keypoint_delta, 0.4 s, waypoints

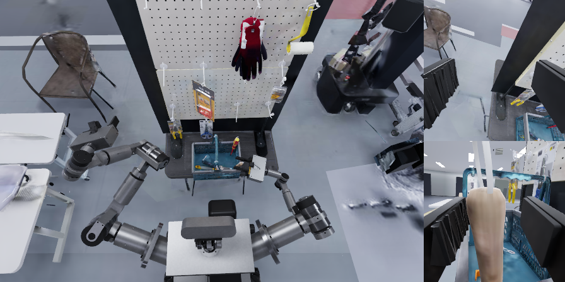R 141 1204 518, -95 -21 22, 24 -7 97, 49. L -433 772 510, -3 43 90, 96 -24 14, 72. Camera 1399, 0 88 48, 100 0 0

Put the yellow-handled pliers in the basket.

R536427503501499506497500492 L501497500500501500500500500
